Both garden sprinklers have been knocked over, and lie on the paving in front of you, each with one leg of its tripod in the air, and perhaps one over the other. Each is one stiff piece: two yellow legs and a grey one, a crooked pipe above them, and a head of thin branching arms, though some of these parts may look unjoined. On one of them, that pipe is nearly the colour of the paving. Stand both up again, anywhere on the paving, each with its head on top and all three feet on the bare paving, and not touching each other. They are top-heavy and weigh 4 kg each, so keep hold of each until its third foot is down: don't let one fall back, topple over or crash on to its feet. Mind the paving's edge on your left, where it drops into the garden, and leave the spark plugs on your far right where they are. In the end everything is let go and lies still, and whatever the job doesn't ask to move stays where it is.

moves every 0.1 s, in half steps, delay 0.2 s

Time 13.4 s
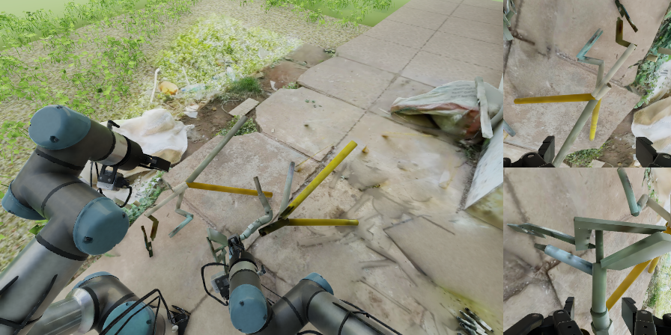C550 R488687330490569572460431561053 L427629366512587547403500524088

R497522528
R498520525
R498518523
R498516523
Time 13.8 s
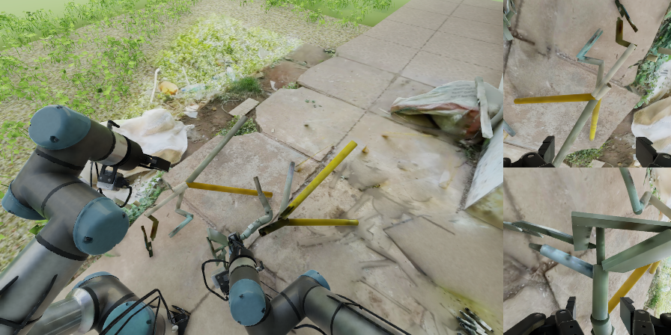C550 R488690333490569572460431561052 L427629366512587547403500524088

R499514521
R499512519
R498512517
R500510515
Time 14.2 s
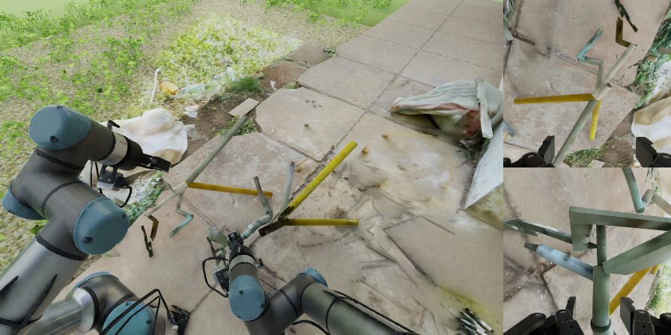C550 R487692335490569572460431561052 L427629366512587547403500524088

R500510515
R501508512
R501506510
R501506510
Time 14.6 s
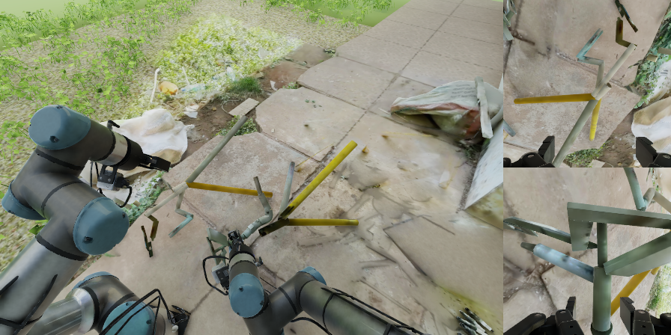C550 R487694337490569572460431561052 L427629366512587547403500524088

R501504510
R501504510
R501504510
R500504508
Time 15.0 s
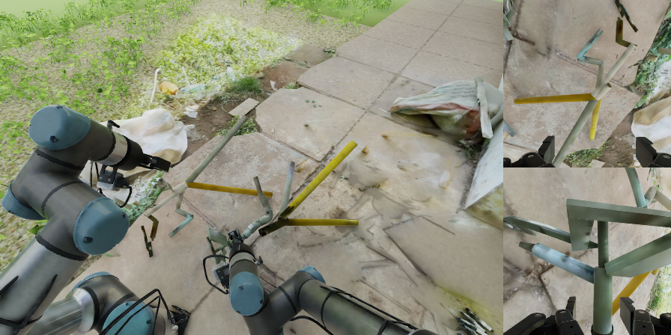C550 R487694338490569572460431561052 L427629366512587547403500524088

R500504508
R500504508
R500504508
R501504510
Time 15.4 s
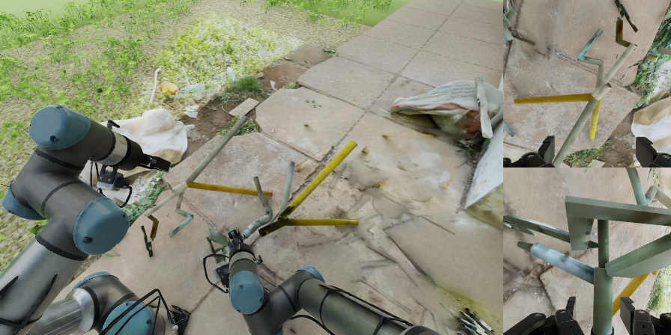C550 R487695339490569572460431561052 L427629366512587547403500524088

R501504510
R501504510
R500504508
R500502506501500498460
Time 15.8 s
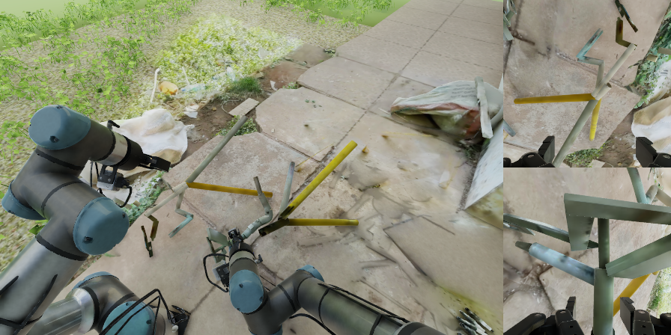C550 R487696339490569572460431561052 L427629366512587547403500524088

R500502506501500498460
R501500504502500499460
hold
R501498502500500500460
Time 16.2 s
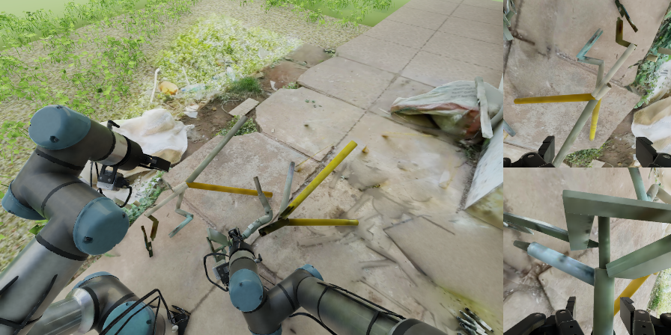C550 R487696340491569572460431561046 L427629366512587547403500524088

R501500502500500500473
R502504499498500499479
R502504499498500499479
R502504499498500499479
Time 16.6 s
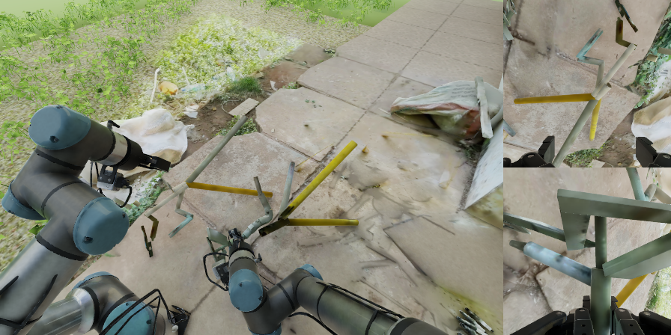C550 R487696340490568573460431560021 L427629366512587547403500524088

R502504499
hold
hold
hold
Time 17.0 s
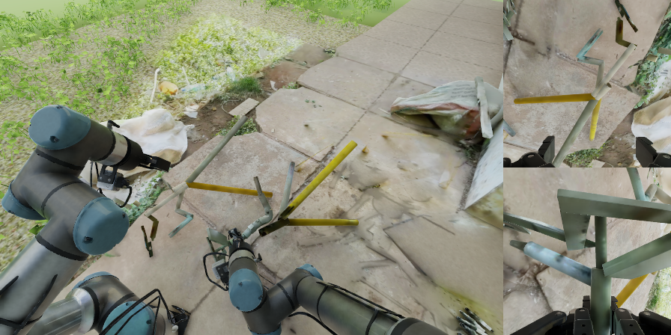C550 R487696340491568572460431560021 L427629366512587547403500524088

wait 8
R504498499
R504492501497500503490
R509480504495500505490
R512466505496502507490
R517448510494502510490
R519432516495502512490
R524416521491502515490
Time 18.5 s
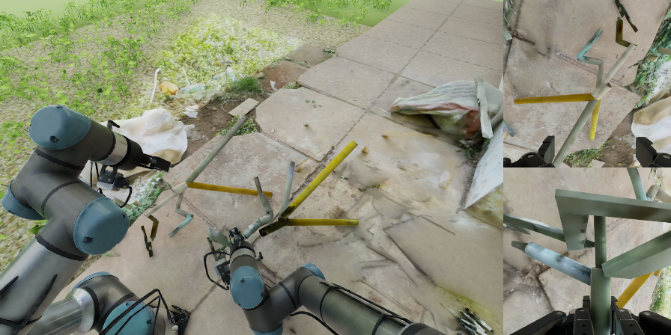C550 R487695340490570570460432562021 L427629366512587547403500524088

R527406526490502517490
R535394530495500522490
R540384535499500527490
R548370541507500533490
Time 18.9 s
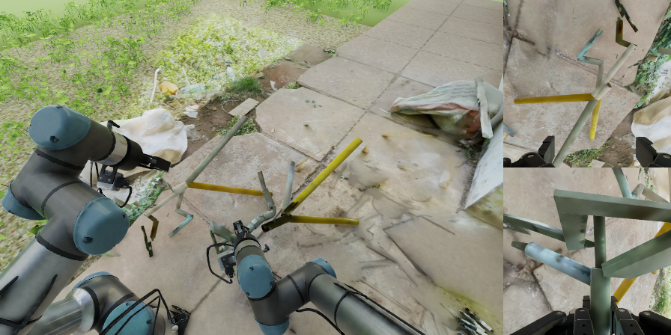C550 R490687342486573567464433565021 L427629366512587547403500524088

R553360546512500538490
R561354550515500542490
R568352554517502541490
R573354557519502542490
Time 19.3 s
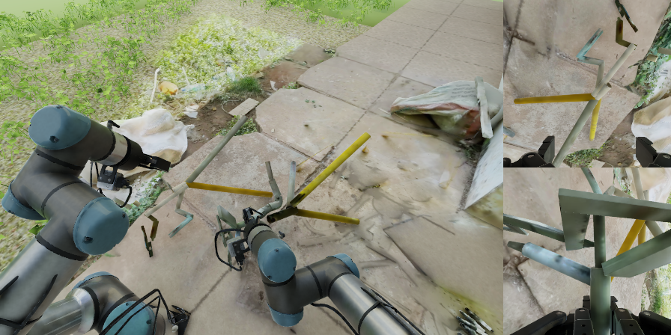C550 R495674346477570568473429565021 L427629366512587547403500524088

R578356560519504542490
R583360563519506542490
R587362564519506542490
R592368567517508541490
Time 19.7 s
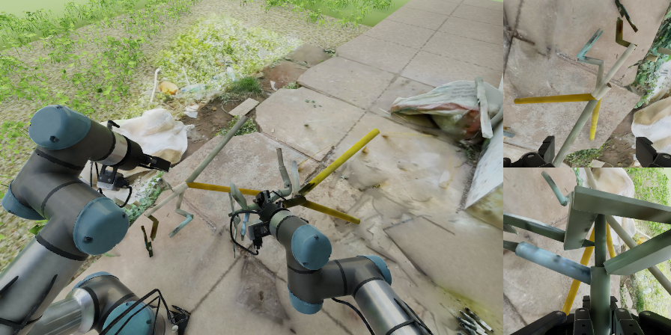C550 R503658353466560572487421560021 L427629366512587547403500524088

R595372568517510541490
R599378571517512541490
R604384572517512541490
R609390575517514541490
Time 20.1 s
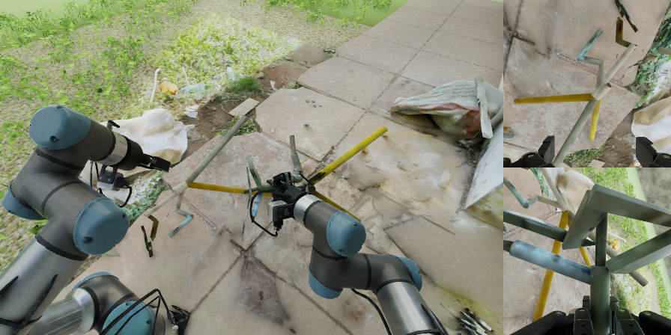C550 R513643361458549577503416555021 L427629366512587547403500524088

R611396576517514541490
R595416564513514534490
R577436550509512527490
R559454536507508519490
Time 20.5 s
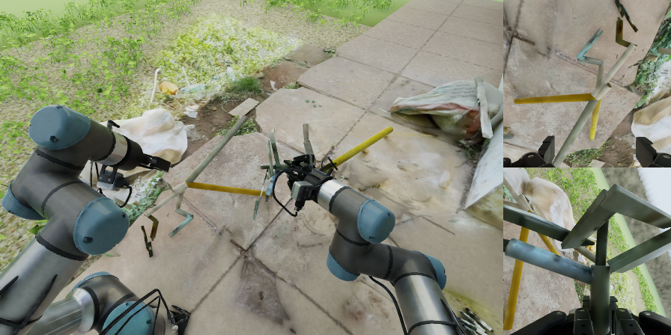C550 R525630370455536582521415548021 L427629366512587547403500524088

R546466527506506515490
R537474523503506512490
R532478520503506510490
R529482517502504508490
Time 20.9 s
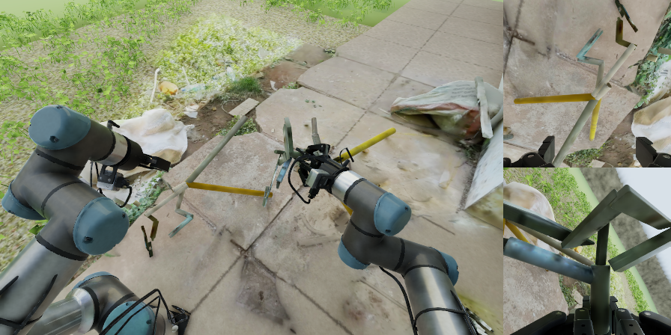C550 R533624375455529585530416545021 L427629366512587547403500524088

R525484516502504508490
R524486514502504506490
R522486513502504506490
R517490510502504506490
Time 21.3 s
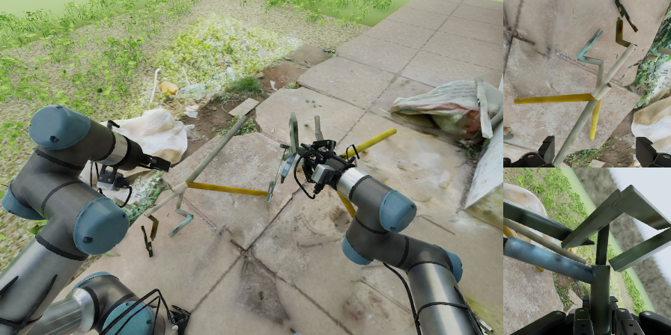C550 R536622377456527586534416543021 L427629366512587547403500524088

R517490510
R515492509
R515492509
R515492509501502504490
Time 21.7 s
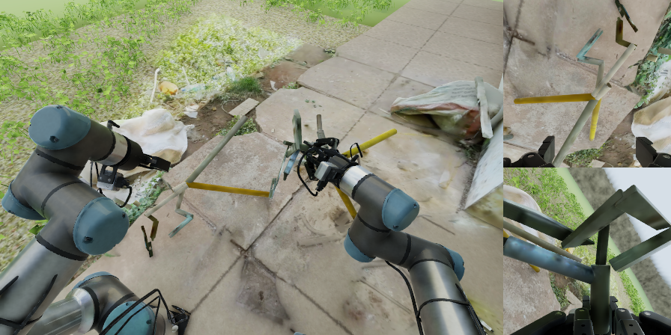C550 R538620379456525586536417542021 L427629366512587547403500524088

R514494507
R512494507
R512494505
R512494505501502504490
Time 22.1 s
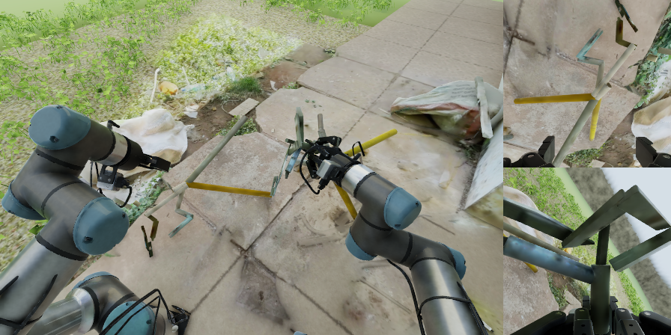C550 R539619380456524587537417542021 L427629366512587547403500524088

R512494505
R512496505
R512496505
R510496506501504502490
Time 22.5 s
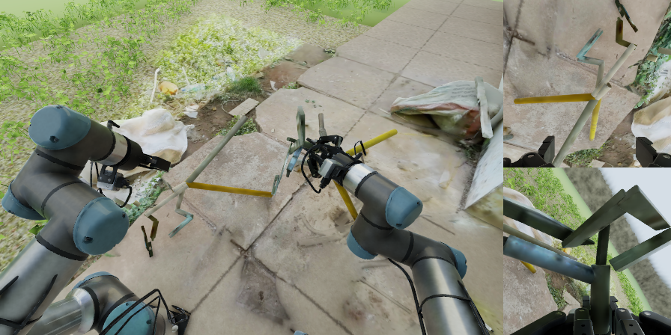C550 R540619380456523587538417541021 L427629366512587547403500524088

R510496506
R510496506
R510496506501504502490
R510496506
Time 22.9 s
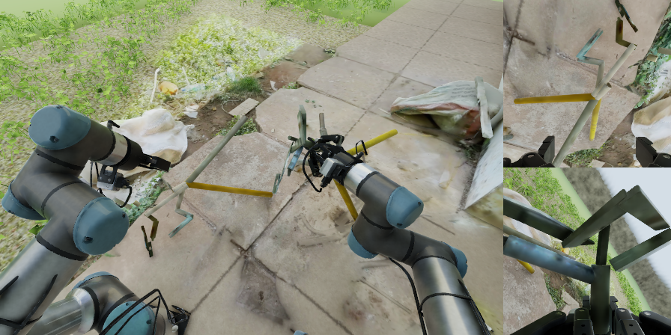C550 R541618381456523587539417541021 L427629366512587547403500524088

R509496504
R509496504
R507498502
R507498502
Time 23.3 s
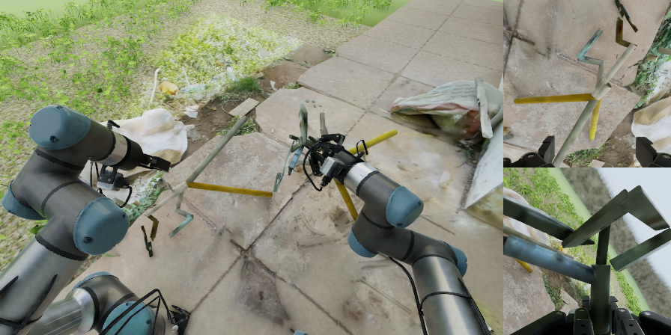C550 R541618381457522588540418540021 L427629366512587547403500524088

R504498501
R504498501
R504498501
R504500501
R504500501
R514494507497500505490
R522490513498500507490
R532486519496502509490
R530488519496502507490
R535486522494502508490
R537486523494502508490
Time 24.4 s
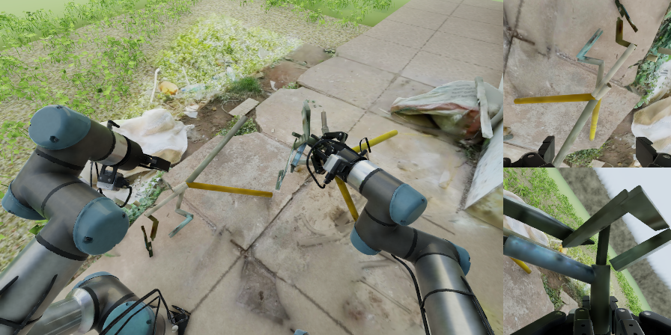C550 R543617383457522588542419541021 L427629366512587547403500524088

R540486525494502510490
R540486527494502510490
R542486526494502510490
R542486526492502510490
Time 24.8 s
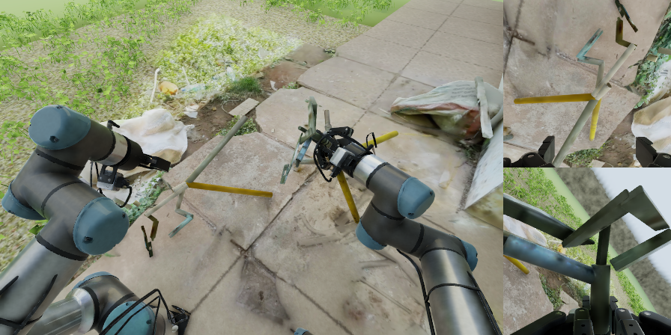C550 R547615385457522587544421542021 L427629366512587547403500524088

R540488525492502510490
R540488525492502510490
R542490524492502510490
R542490526494500510490
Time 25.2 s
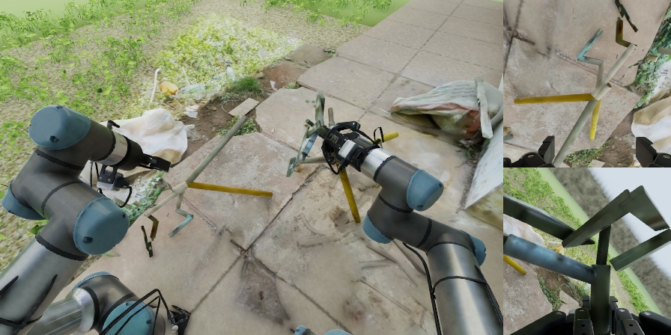C550 R552613388456522587547423543021 L427629366512587547403500524088

R542490526494500510490
R545490528494502510490
R545490528493502512490
R542492526492502510490
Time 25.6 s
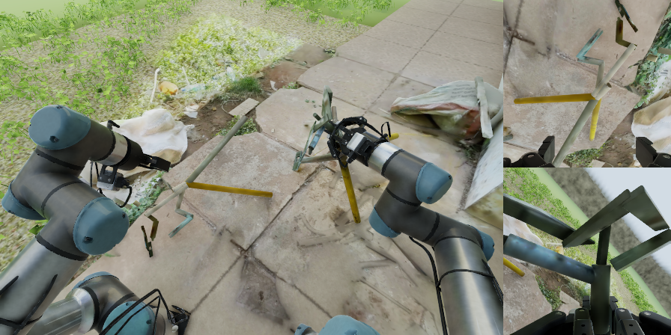C550 R556611391455522587550426545021 L427629366512587547403500524088

R542492526492502510490
R540494527492502510490
R542494526492502510490
R542494526493502512490
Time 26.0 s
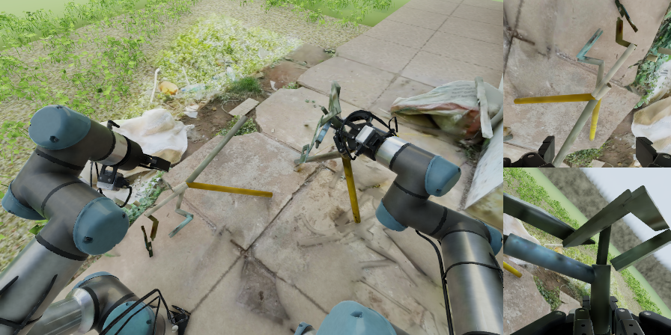C550 R561609394455522586553429546021 L427629366512587547403500524088

R542494526493502512490
R545494528493502512490
R540496525492500510490
R542496526492500510490
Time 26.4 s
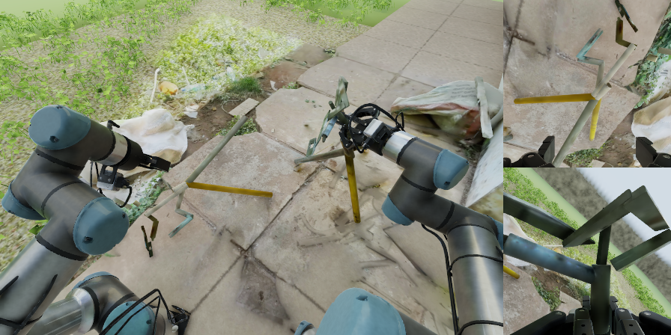C550 R565608397455522586556431547021 L427629366512587547403500524088

R542498526492500510490
R542498526492502510490
R542498526492502510490
R543500528492502510490
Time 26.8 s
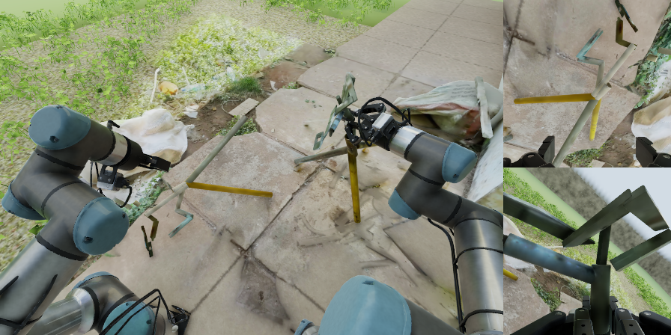C550 R570607400454522586559435549021 L427629366512587547403500524088

R545500528493502512490
R540500527494502510490
R540500527494502510490
R540502525492502510490
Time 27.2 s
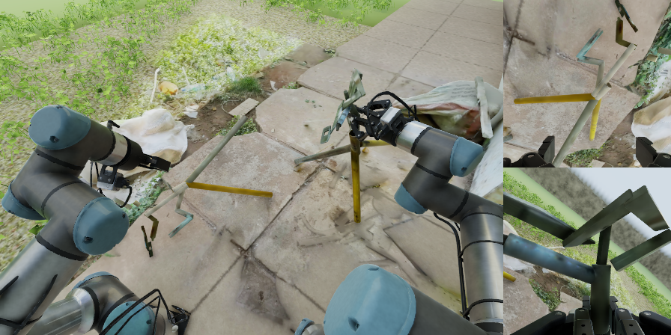C550 R575606403453523585561438550021 L427629366512587547403500524088

R538502525492500510490
R537504523492500510490
R535504522494500510490
R532504520494500510490
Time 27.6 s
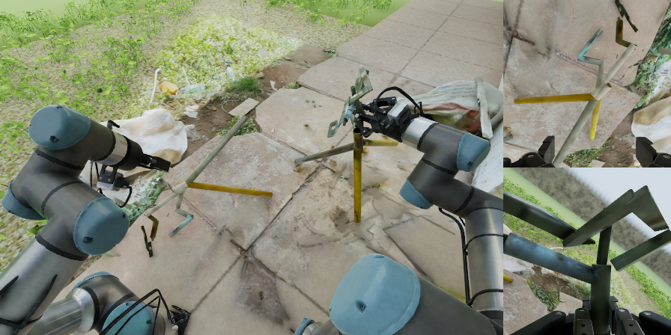C550 R580605406453523585563441550021 L427629366512587547403500524088

R530504519494502508490
R525506518494502508490
R523506515496502507490
R520506513496500507490
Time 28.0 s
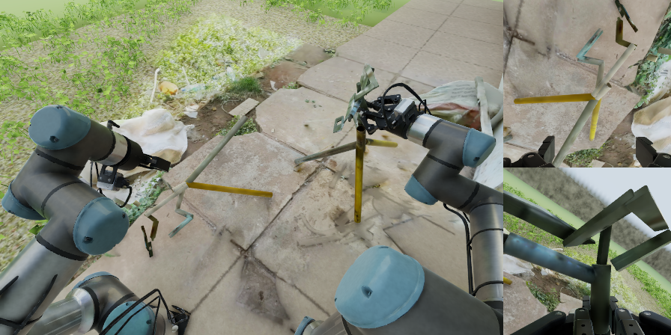C550 R583605409452522585565444551021 L427629366512587547403500524088

R517506510495500505490
R515506510495500505490
R515506510495500505490
R515506509497500505490
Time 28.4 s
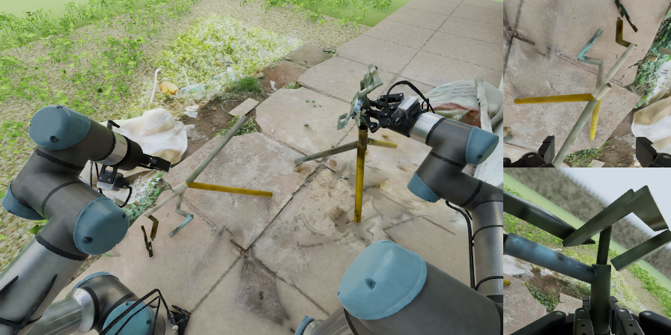C550 R586604410452522585566446552021 L427629366512587547403500524088

R513506509
R512506507
R512506507497502505490
R510506508
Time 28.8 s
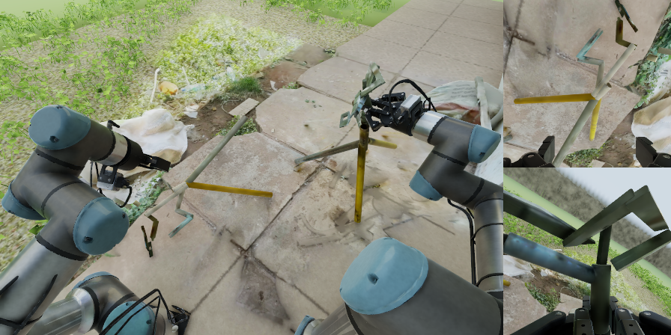C550 R587604411452522585567447552021 L427629366512587547403500524088

R510506506
R510508506
R510508506
R510508506497500503490
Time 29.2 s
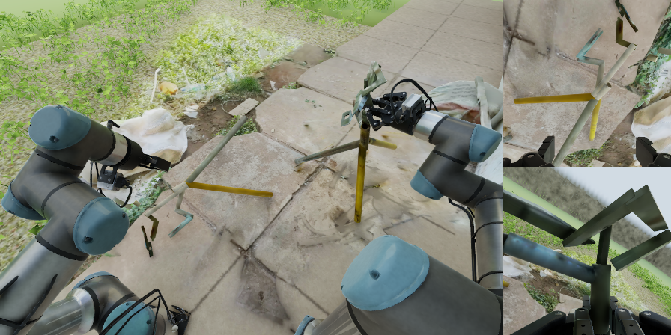C550 R588604412452522585568448552021 L427629366512587547403500524088

R510508506
R510508506
R508506506495500503490
R508506506
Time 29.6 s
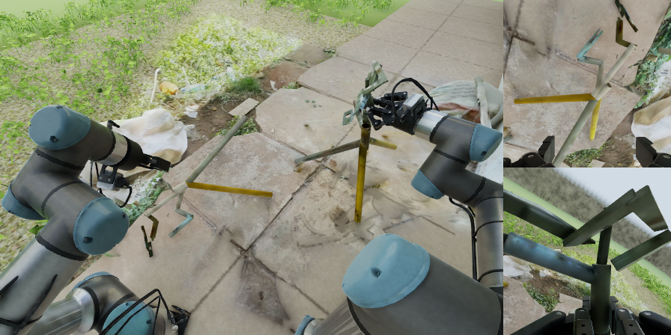C550 R589604413452522585568448552021 L427629366512587547403500524088

R508506506
R507506504
R505506503
R505506503
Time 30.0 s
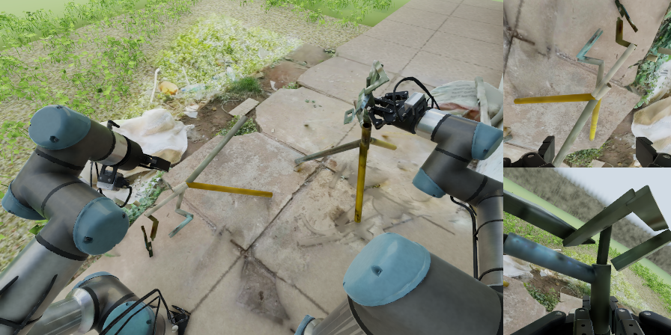C550 R590604413452523585568449553021 L427629366512587547403500524088

R502506501
R502506501
R502506501
R500506500
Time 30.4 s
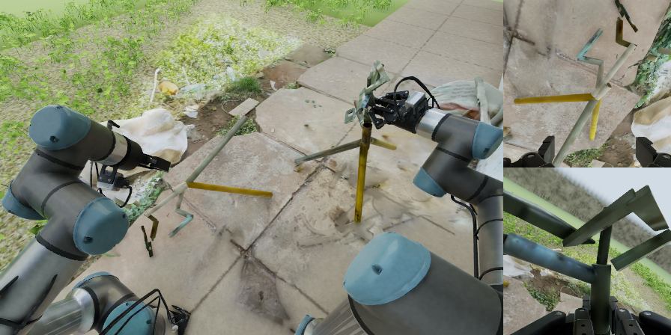C550 R591604414452523585568450553021 L427629366512587547403500524088

R500506500
R500506500
R510506508497500505490
R520506513496500507490
R530506521494500510490
R530506521494500510490
R533508522494502510490
R535508524492502510490
R538510525492502510490
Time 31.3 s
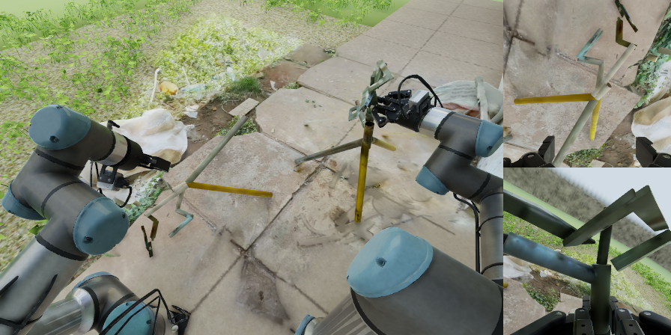C550 R594604416451523584570452553021 L427629366512587547403500524088

R540510527492502510490
R540510527493500512490
R540510527493500512490
R540510527493500512490
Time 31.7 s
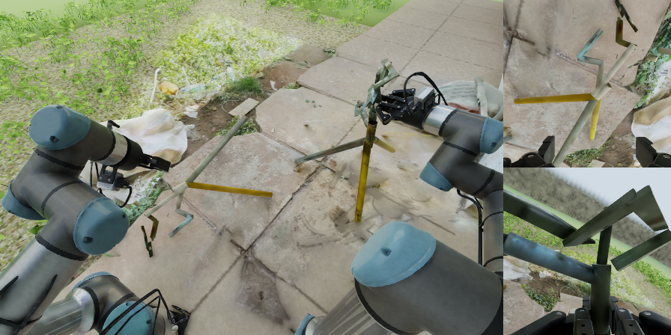C550 R597605418451523584571455553021 L427629366512587547403500524088

R540512527493500512490
R540512527492502510490
R540514527492502510490
R540514527492502510490
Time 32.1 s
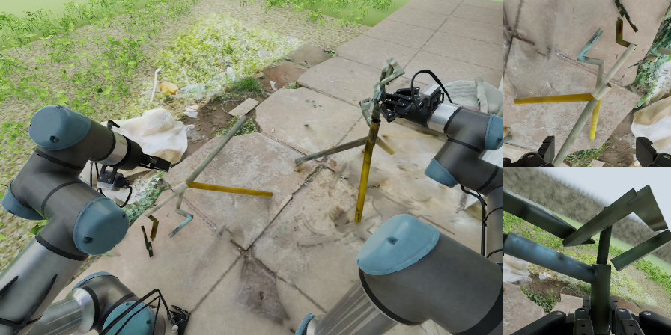C550 R603605422450523584573459554021 L427629366512587547403500524088

R542514526492502510490
R542516526493500512490
R540516527493500512490
R540516527493500512490
